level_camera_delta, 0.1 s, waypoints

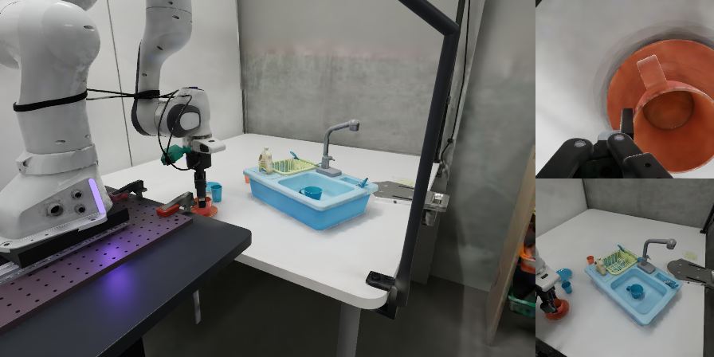R -208 412 931, 0 100 -2, -21 2 98, 57. Camera 454, 0 34 94, 100 0 0

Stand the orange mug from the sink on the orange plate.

R498500505501499500460
